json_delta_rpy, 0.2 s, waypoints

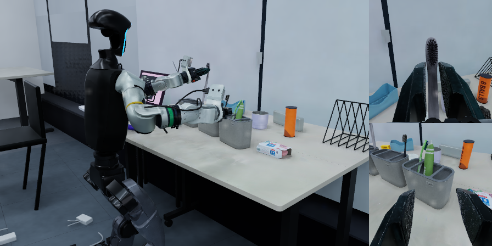R 276 -286 174, 88 46 -15, 46 -89 -2, 44. L 465 37 275, 95 -20 24, -20 -98 0, 12. Camera -510 -1138 450, 56 78 -27, 81 -59 -1

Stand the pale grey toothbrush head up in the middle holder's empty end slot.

{"right": {"position": {"x": 0.1, "y": 0.1, "z": 0.1}, "rotation": {"roll": -0.1, "pitch": 0.0, "yaw": 0.0}, "grip": 0.55}, "left": {"position": {"x": 11.1, "y": 0.8, "z": -18.6}, "rotation": {"roll": -0.3, "pitch": -1.2, "yaw": -0.5}, "grip": 0.00}}
